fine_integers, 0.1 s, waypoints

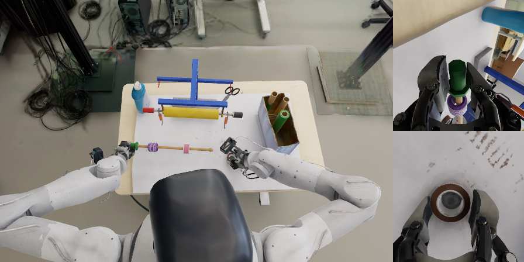R 383 -184 20, 36 39 -85, 73 -68 1, 52. L 419 273 110, 71 -6 -70, 70 -5 71, 22. Camera 8 -3 1213, 40 -1 -92, -2 -100 1
38298,-18413,1970,-25901,-11357,-7470,5210,41913,27304,10959,18052,16802,6891,2196

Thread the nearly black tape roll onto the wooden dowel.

38250,-18310,1808,-25857,-11363,-7418,1060,41994,27400,10895,18046,16806,6909,0
